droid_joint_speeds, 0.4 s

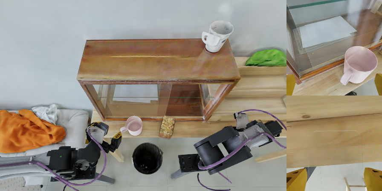R joints -72 68 35 -45 -21 -62, 120 -484 57, 40 -6 -91, -13 -99 1, 65. L joints -86 37 20 -17 -51 -28, 143 111 168, 81 -47 -35, -50 -87 1, 92. Camera -107 -43 889, 49 -1 -87, -6 -100 -3

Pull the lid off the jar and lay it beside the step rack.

[0.13, 0.22, -0.16, 0.34, 0.02, 0.20, 0.41, 0.02, -0.04, -0.01, -0.01, 0.03, -0.01, 0.00]
